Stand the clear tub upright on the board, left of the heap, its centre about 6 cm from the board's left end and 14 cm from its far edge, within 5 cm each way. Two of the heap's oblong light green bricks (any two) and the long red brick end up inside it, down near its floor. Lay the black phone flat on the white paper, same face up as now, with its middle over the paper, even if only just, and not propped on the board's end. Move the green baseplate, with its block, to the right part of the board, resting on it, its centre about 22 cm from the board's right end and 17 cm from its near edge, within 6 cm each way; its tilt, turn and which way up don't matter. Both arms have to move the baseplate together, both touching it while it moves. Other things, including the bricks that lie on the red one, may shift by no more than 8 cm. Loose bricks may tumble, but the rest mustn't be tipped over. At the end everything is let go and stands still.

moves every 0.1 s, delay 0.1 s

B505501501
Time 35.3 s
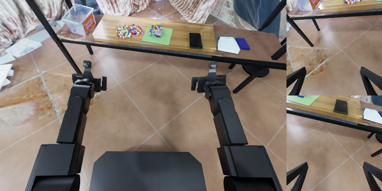C560 R578634348510553584599484498099e583610231 L439633349490554584599517500099e434610232

R501501498 B510502499
R501501498 B515502498
B518503497
B520504497
R501501499 B520504497
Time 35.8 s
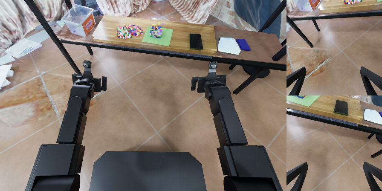C560 R578634349510553584599484498099e583610232 L439633350490554584599517500099e434610232

R501500499 B520504497
B520504497
B520504497
B520504497
B520504497
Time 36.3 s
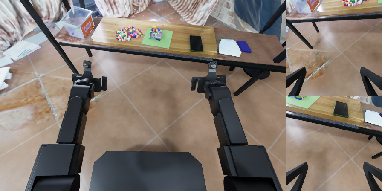C560 R575631348512553584599484496099e578607230 L436631352492554584598517498099e428608235

B520504496
B520504496
B520504496
B520504497
B520505497
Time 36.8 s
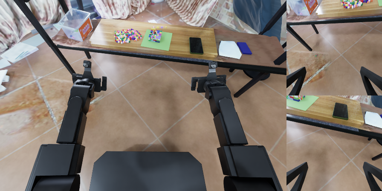C560 R576630352511553584599484497099e581606234 L437630353491554584599517500099e431607236

B521505497
B521505497
B521504496
B520504496
B520504496
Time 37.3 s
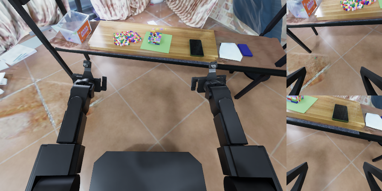C560 R578628351511553584599484497099e581604233 L439627354492554584599517499099e432604236

B520504497
B520504497
B520504497
B520504497
B520504496
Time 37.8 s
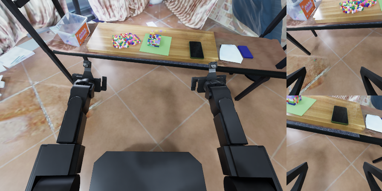C560 R573630353511553584599484497099e577606235 L434629355491554584599517499099e428606237

B520504496
B520504497
B520504497
B520505497
B520505496
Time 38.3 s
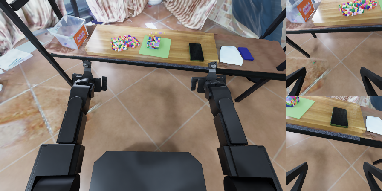C560 R576631351511553584599484497099e579607233 L437631354492554584599517499099e430608236

B520505496
B520504496
B520504497
B520504497
B520504497
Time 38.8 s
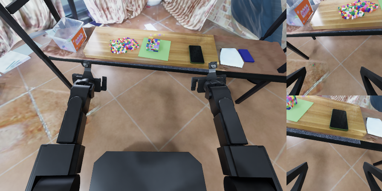C560 R576624352511553584599484497099e581600234 L437624353491554584599517500099e431601236

B520504497
B520504496
B520504496
B520504497
B520505497
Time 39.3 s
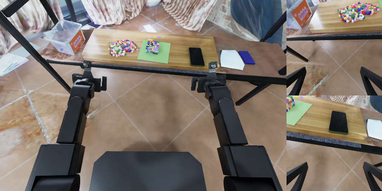C561 R577628349510553584599484498099e582605231 L438628350491554584599517500099e432605232

B520505497
B520505497
B520504496
B520504496
B521504496
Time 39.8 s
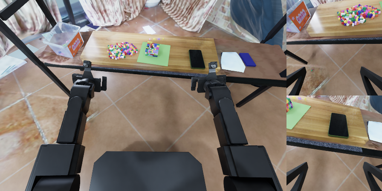C560 R576626351511553584599484497099e580602233 L437626353491554584599517499099e431603236

B521504497
B521504497
B520504497
B520504497
B520504496
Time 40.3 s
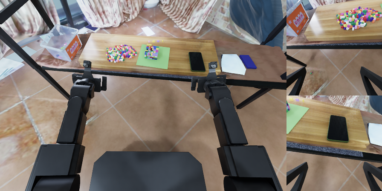C560 R583629350511553584599484497099e588606233 L444629352491554584599517500099e438606234

B520505496
B520505496
B520505497
B520504497
B520504497
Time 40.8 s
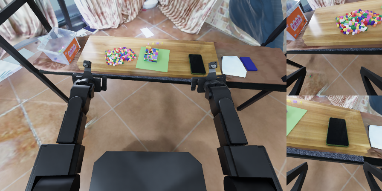C560 R576630352511553584599484497099e581606234 L438629354491554584599517499099e431606236

B520504497
B520504496
B520504496
B520504496
B520504497
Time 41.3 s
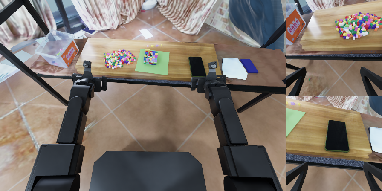C560 R574629352510553584599484498099e579605235 L435629353491554584599517500099e429606236

B520505497
B520505497
B520505497
B520504497
B520504496
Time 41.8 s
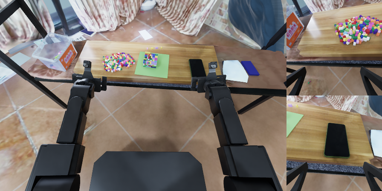C560 R575631352510553584599484498099e580607234 L436630353491554584599517500099e431607235

B520504496
B520504496
B520504497
B520504497
B520505497
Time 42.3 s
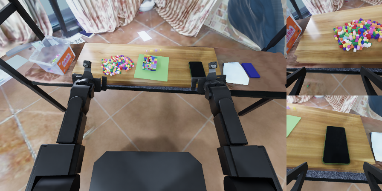C560 R579629347511553584599484497099e583605230 L440629350491554584599517499099e433605232

B520505497
B520505496
B520504496
B520504496
B520504497
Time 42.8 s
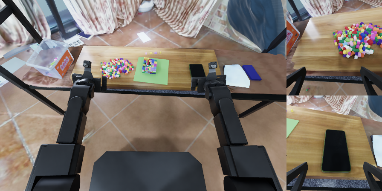C560 R578629350510553584599484498099e583605232 L439629351491554584599517500099e433605234

B520504497
B520504497
B520504497
B520505497
B520505497
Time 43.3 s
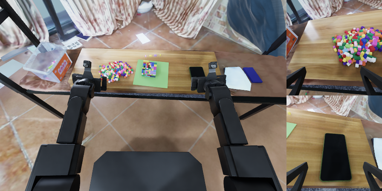C561 R577630349511553584599484497099e581606231 L438630351492554584599517499099e431607234

B520505496
B520504496
B520504496
B520504496
B520504497
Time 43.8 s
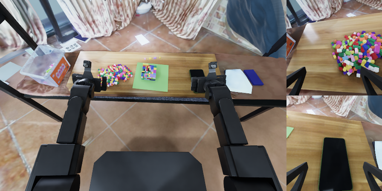C560 R577629351511553584599484497099e581606234 L438629353491554584599517499099e431606236

B520504497
B520504497
B520505497
B515504498
B510503498
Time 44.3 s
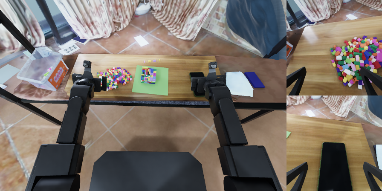C560 R572628349511553584599484498099e577604231 L433628350491554584599517500099e427605232

B506502499
hold
hold
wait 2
L500498504494500500494
L500498509487500499494
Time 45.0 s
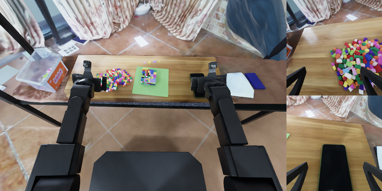C560 R575629352511553584599484497099e580605234 L436631352490559580599517499096e430605240

L500489522482500499483
L498486528478500498486
L498487530476501498479
L497491527474500499487
R501500500494501501500 L498495526472500499480
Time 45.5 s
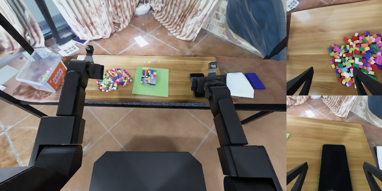C560 R575629352511553584599484497099e580605235 L436626362492587548599513493064e430597261

R502501501489501503500 L499496525472500498487
R503495506485501505500 L499496525471500498479
R505489510481503505500 L501498523470500498486
R509485515480503505500 L502500521470500498479
R510489513479503506500 L506503517468500497487
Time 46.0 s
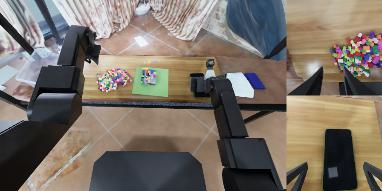C560 R573632349506581559600493501099e580604243 L435622375494600503599506490030e431576291

R513496509477504505500 L511517509479500497488
R510499507477504505500 L513522503487501496500e512436543
R508501514492503503500 L510523502495501498500e509462526
R506511506496502502500 L506527489494500500500
R505513499494501502500 L506536485502500500500
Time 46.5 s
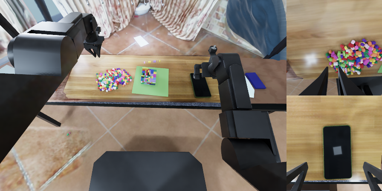C560 R576631352502594534600498498099e582601258 L439626379499600490599500489018e434558306

R506512499490502503500 L510535490511501499500
R507513503494502502500 L512531497513501498500
R507511509e509495507 L509518500506500499500
R506508505e509497503 L506497509503500499500
R507503501 L506493507
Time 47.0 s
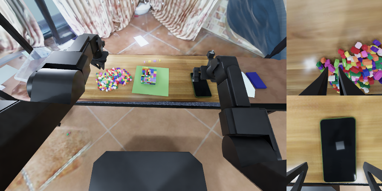C560 R578637350500597525600501497099e583600259 L442638376499600500599501488018e435572299

R502499503 L505499502
R501498503 L504501500
R501498503 L504501500
R501498503 L504501501
R501498503 L504501501
R502498503 L503500501
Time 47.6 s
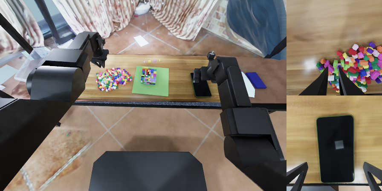C560 R578637350500597525600501497099e584599259 L443638376499600499599501488018e435571299

R502498503 L501498502
R501499502
hold
hold
hold
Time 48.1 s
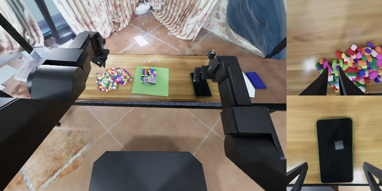C560 R578637351500597525600501497099e585599260 L443637376499600500599501488018e436569301

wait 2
R500507503500497500500 L498507501500500500490
R501513506500495500500 L497513503500500500490
R503516504499497499500 L497516499
R503515501 L498516492496500501500
R500510499 L500516487494500501500e503497505
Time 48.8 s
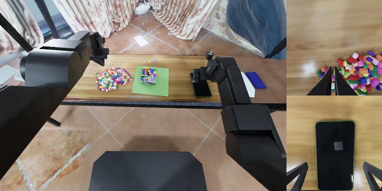C560 R579641353499597526600501501099e586598261 L442639380501600504599500489005e436562305

R500509499 L500517489496501501500e501510499
R500506502 L499517493
R500508501e506507501 L499518494
R500508501e507507501 L500518494
R502508501 L502516493
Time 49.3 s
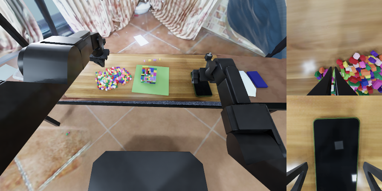C560 R582644351499597524600500501099e589599261 L446642378500600502599500488005e440560306

R500507501 L504514494
R499506500 L507511494
R499506500 L505509493498500501514
R499506500 L502508493498500501514
R498505500 L499508491499500501508
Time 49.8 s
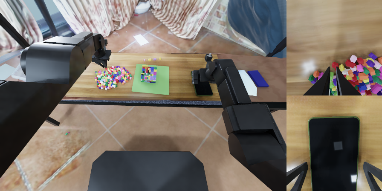C560 R580642353499597525600500502099e589595262 L446639378501600502599500489017e439559305

R498503500 L497508489
R498501498 L496508484497501501500e494545473
R499501496e504500499 L495504484497501501500e493549469
R497501499 L494505495504500500500
R497502498 L492503495
